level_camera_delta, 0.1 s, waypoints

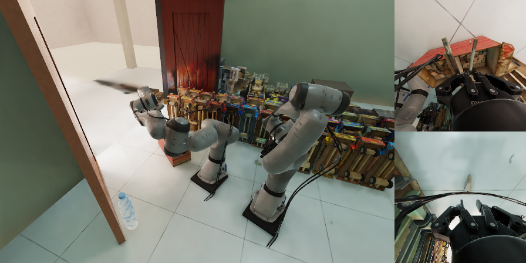R 483 891 1021, -38 91 15, -38 0 -93, 43. L -258 752 1185, 30 95 9, -25 -1 97, 18. Camera 980, 0 56 83, 100 0 0

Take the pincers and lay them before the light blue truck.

R470400510500500500501 L650420540499540505482
